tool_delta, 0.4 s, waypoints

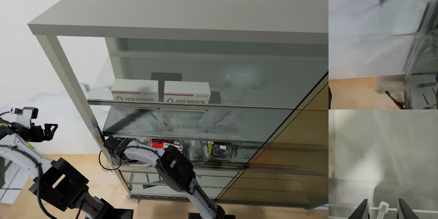R -173 852 414, -3 92 38, 100 2 3, 28. L -506 584 421, 3 55 83, 100 1 -5, 98. Camera 877, 1 75 66, 100 -1 0

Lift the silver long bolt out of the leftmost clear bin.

R483498514497491500501 L500500500
